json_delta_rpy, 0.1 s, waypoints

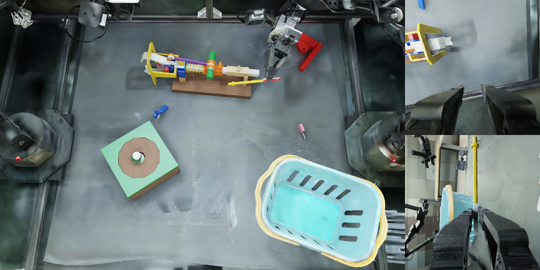R 155 -150 136, -87 42 -27, 34 10 -93, 4. L 299 219 176, 0 -1 -100, 24 97 -1, 24. Camera -248 -5 862, 32 2 -95, 2 -100 -2

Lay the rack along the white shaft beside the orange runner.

{"right": {"position": {"x": 22.2, "y": -7.9, "z": 8.6}, "rotation": {"roll": -5.4, "pitch": 11.5, "yaw": -8.8}, "grip": 0.00}, "left": {"position": {"x": 0.0, "y": 0.0, "z": -0.6}, "rotation": {"roll": -0.6, "pitch": 0.4, "yaw": 0.2}, "grip": 0.36}}
